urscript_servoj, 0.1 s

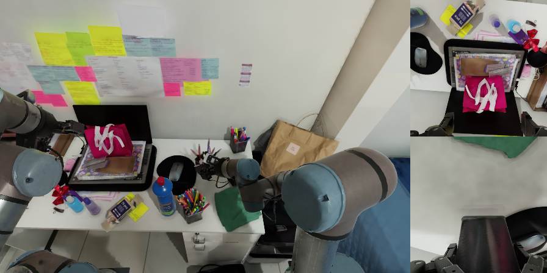R joints 110 -70 133 -194 -77 -14, 465 -9 86, 52 43 -74, -64 77 1, 77. L joints 73 -126 111 -103 -81 -16, 377 453 434, 50 1 -87, -4 100 -1, 88. Camera -97 45 947, 66 -4 -75, -4 -100 2
servoj([1.9233, -1.2130, 2.3251, -3.3827, -1.3412, -0.2438]) # right
rq_move(32) # right
servoj([1.2727, -2.2015, 1.9366, -1.7989, -1.4142, -0.2852]) # left
rq_move(0) # left

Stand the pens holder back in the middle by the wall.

servoj([1.9873, -1.1802, 2.2540, -3.3113, -1.5205, -0.0174]) # right
rq_move(148) # right
